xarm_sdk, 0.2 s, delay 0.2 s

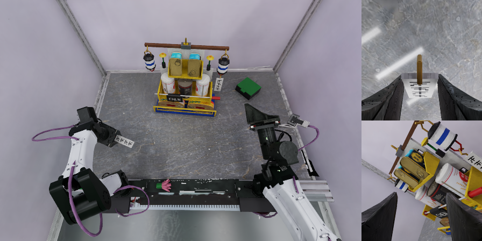R 255 -227 299, 95 12 30, 32 -45 -83, 50. L 221 356 97, 37 7 -93, 85 -42 31, 34. Camera -108 16 857, 49 3 -87, 1 -100 -3
right.set_servo_cartesian([255.3, -227.1, 299.4, -70.2, -28.0, -92.3])
right.set_gripper_position(509)
left.set_servo_cartesian([220.7, 356.1, 97.2, 161.6, -12.3, 68.0])
left.set_gripper_position(340)

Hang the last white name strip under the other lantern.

right.set_gripper_position(521)
left.set_servo_cartesian([315.2, 332.6, 157.3, 153.6, -37.4, 52.9])
left.set_gripper_position(0)
